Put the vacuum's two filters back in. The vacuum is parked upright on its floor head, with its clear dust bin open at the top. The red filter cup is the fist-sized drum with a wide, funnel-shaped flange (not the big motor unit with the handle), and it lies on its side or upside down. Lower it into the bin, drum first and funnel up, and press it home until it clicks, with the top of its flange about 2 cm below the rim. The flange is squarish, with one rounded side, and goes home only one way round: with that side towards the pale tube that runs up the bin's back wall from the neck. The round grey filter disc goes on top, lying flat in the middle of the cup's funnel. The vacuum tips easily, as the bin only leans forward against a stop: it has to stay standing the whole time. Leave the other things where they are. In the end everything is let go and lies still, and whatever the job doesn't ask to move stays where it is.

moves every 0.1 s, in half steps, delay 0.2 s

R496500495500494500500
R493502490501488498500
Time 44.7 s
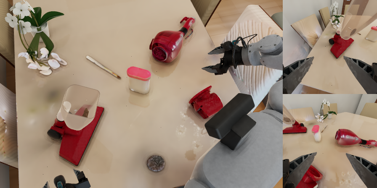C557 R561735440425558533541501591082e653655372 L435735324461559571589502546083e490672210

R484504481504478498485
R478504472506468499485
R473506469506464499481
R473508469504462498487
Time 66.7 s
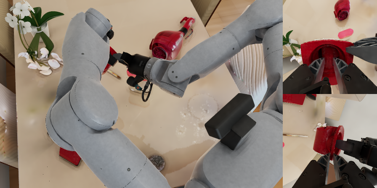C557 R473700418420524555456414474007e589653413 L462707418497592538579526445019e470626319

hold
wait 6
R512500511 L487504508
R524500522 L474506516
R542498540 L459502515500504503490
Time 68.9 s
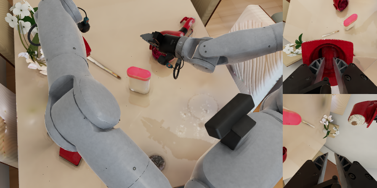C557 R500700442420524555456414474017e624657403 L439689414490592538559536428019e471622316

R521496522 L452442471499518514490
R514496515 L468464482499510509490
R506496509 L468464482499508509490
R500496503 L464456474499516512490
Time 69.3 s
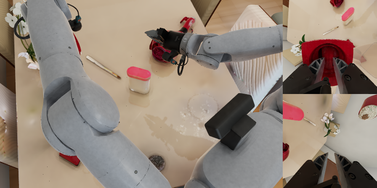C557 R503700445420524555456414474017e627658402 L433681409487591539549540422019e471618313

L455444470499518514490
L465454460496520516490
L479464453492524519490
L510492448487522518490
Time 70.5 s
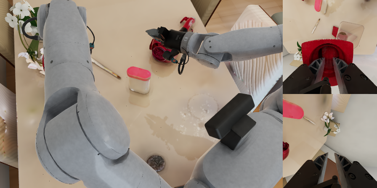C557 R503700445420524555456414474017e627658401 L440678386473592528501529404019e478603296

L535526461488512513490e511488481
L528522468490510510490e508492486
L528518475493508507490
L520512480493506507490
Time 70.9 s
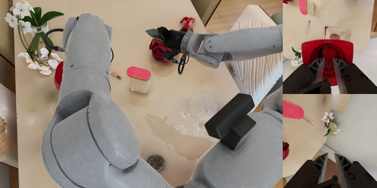C557 R503700445420524555456414474017e627658401 L448684378467592522490520403019e481599292

L516510484494504505490
L510506490496502505490
L509506491498504503490
L506504492
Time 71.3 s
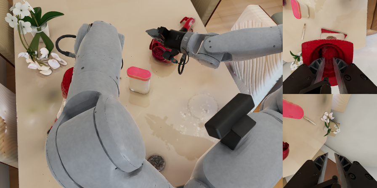C557 R503700445420524555456414474017e627658401 L451686375465591520486516402019e483598291

L506504492498502503490
L505504494
L506504495498502503490
L505504494
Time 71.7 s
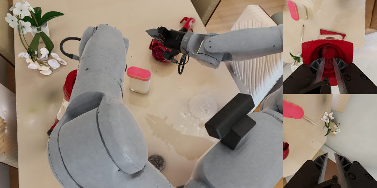C557 R503700445420524555456414474017e627658401 L453687374464591519484514402019e484597291

L504504495498502503490
hold
hold
hold
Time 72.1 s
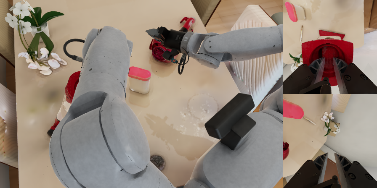C557 R503700445420524555456414474017e627658401 L454688373463591519482513402019e484597291

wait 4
L500504500
L500508500500498497490
L500512500
L498514499501498496490
L497514500502498494490
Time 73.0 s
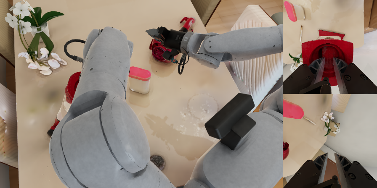C557 R503700445420524555456414474017e627658401 L454689373463591518483513402019e484597291

L497516498499498494490
L497514498
L498514499499500494490
L498514499500500493490
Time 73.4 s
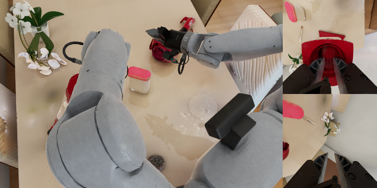C557 R503700445420524555456414474017e627658401 L454691373465592518484513402019e483598292

L498512499
L497512500
L497514500
L497514500
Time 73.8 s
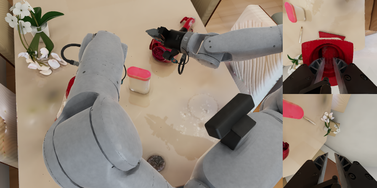C557 R503700445420524555456414474017e627658401 L453693373467592519484514402019e481599292

L494514501
L494514501
L494514501
L494514501
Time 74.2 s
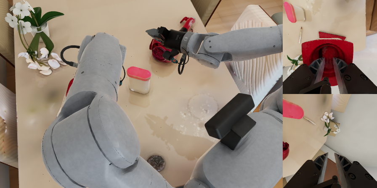C557 R503700445420524555456414474017e627658401 L453695374467593519484514402019e481600293

L493514500
L492512501
L492512501
L493512503
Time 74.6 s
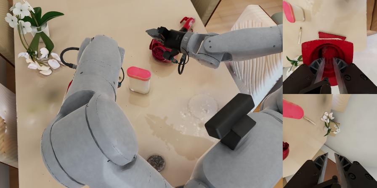C557 R503700445420524555456414474017e627658401 L452697374468593519484514402019e480601294

L494514501
L493512500
L493512500
L493510500
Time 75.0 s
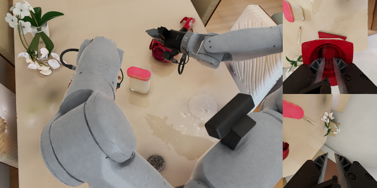C557 R503700445420524555456414474017e627658401 L451699375468593519484514402019e479601295

L493510500
L492512501
L493514503
L493512503
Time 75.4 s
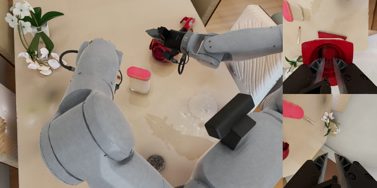C557 R503700445420524555456414474017e627658401 L451701375468593519484514402019e479602296

L492512501
L492512501
L493514500
L493514500
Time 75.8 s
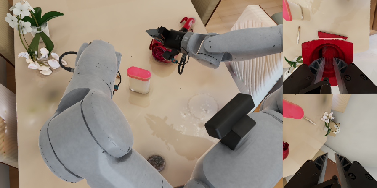C557 R503700445420524555456414474017e627658401 L450703375468593519484514402019e478603297

L493514500
L492512501
L492512501
L492512501
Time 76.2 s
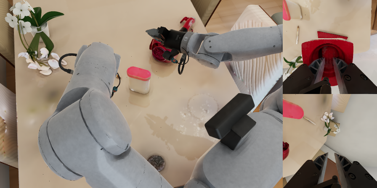C557 R503700445420524555456414474017e627658401 L449705376468593519484514402019e477604298

L493514500
L493514500
L493510500
L493508500
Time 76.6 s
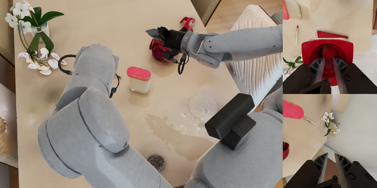C557 R503700445420524555456414474017e627658401 L448707376468593519484514402019e477605299

L493510503
L493514503
L493514500
L493514500
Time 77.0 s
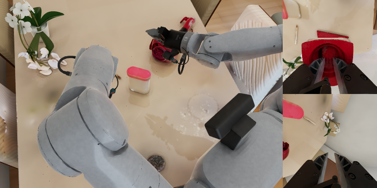C557 R503700445420524555456414474017e627658401 L448709377468593519484514402019e476606300

L493512500
L492512501
L492512501
L493510500
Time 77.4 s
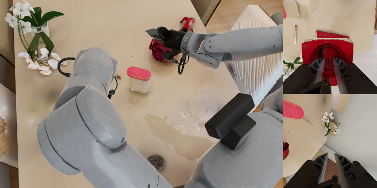C557 R503700445420524555456414474017e627658401 L447711377468593519484514402019e475607301

L494510498
L493510500
L493512500
L492514501
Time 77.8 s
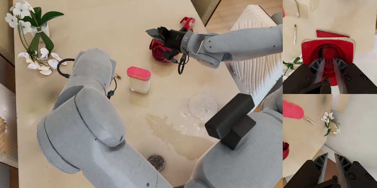C557 R503700445420524555456414474017e627658401 L446713377468593519484514402019e475608302

L493510500
L493510500
L493512503
L492514501
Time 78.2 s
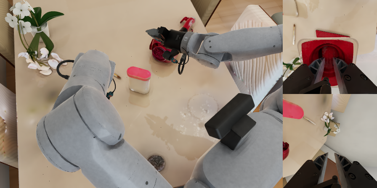C557 R503700445420524555456414474017e627658401 L446714377468593519484514402019e474609303

L492512501
L493510500
L494510501
L494512501
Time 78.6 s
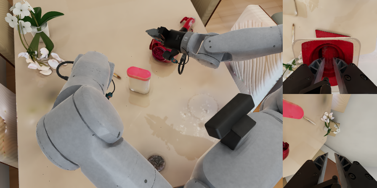C557 R503700445420524555456414474017e627658401 L445716378468593519484514402019e474610304

L492514501
L493516500
L500500500
L500500500
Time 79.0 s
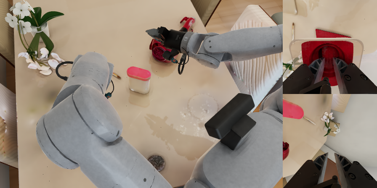C557 R503700445420524555456414474017e627658401 L444718379467593519484514402019e473610305

hold
hold
hold
hold
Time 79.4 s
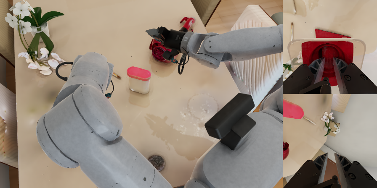C557 R503700445420524555456414474017e627658401 L444718379467593518484514402019e473611305

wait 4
L500500500502500501514
L500500500502500501508
L500500497500500500506
hold
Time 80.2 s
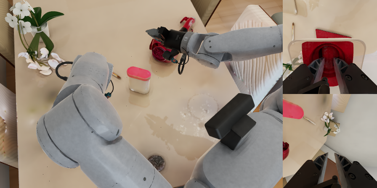C557 R503700445420524555456414474017e627658401 L444718379468593519484515402028e473611305

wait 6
L505486496
L512470494
L527440490
L541418485
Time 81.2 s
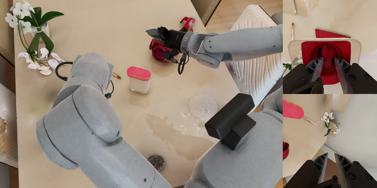C557 R503700445420524555456414474017e627658401 L444715378467593519484514402028e475608303

L558418475497502493500
L573430464495502489500
L573454464494504488500
L569474466494504488500
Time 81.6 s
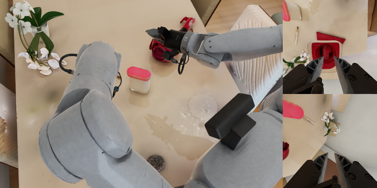C557 R503700445420524555456414474017e627658401 L454700371470594516486512402028e479602295

L565484468494502488500
L563506471494502488507
L562526476494500488507
L548528481494500491500
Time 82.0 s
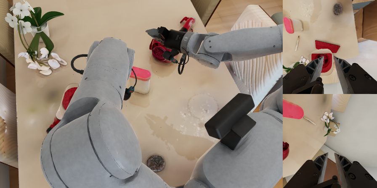C557 R503700445420524555456414474017e627658401 L467698364478597512486509401030e481598289

L538542488497500493512
L537558492499498492512
L541568488494498491506e478522531
L527546493496500495500e482518522
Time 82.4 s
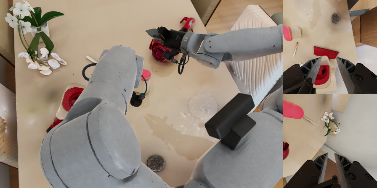C557 R503700445420524555456414474017e627658401 L475706362484598510488508401045e480599291

L529546494497500493512
L534556495499498492512
L540568489497498490507
L527548493496500495500
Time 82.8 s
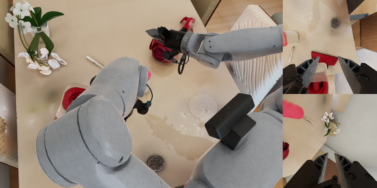C557 R503700445420524555456414474017e627658401 L481716361488599508489507401056e477603296

L529548491496500495512
L534558495497498493512
L541568488497498490506
L529546491497500493500
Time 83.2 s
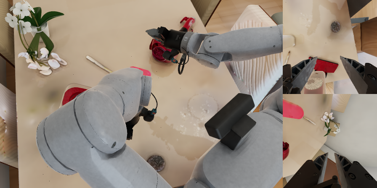C557 R503700445420524555456414474017e627658401 L486727359492599507491506401068e475608302

L528546488495500494510
L533558492497498493510
L538566488496498492506
L525546489496500495500
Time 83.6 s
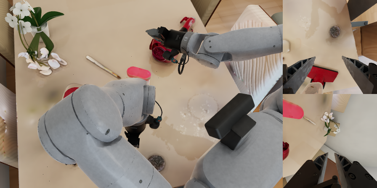C557 R503700445420524555456414474017e627658401 L492737358496600506492506401078e473613308

L524546488497502498500
L529556487496502499500
L537566480494504498500
L527546487e493540527
